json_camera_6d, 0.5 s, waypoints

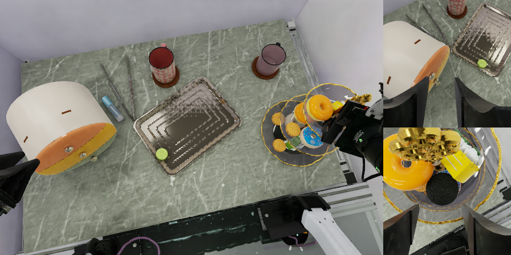R 356 9 508, 23 -42 88, 95 31 -9, 58. L -305 59 384, 32 -71 62, 93 35 -9, 34. Camera 761, 0 -26 -97
{"right": {"position": [0.356, 0.009, 0.508], "rotation": [0.235, -0.852, -0.467, 0.945, 0.312, -0.094], "gripper": 0.058}, "left": {"position": [-0.305, 0.059, 0.384], "rotation": [0.150, -0.613, -0.775, 0.934, 0.346, -0.092], "gripper": 0.034}}

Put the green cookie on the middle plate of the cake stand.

{"right": {"position": [0.313, -0.001, 0.467], "rotation": [0.271, -0.887, -0.374, 0.951, 0.306, -0.036], "gripper": 0.058}, "left": {"position": [-0.305, 0.059, 0.384], "rotation": [0.152, -0.613, -0.775, 0.934, 0.346, -0.091], "gripper": 0.035}}
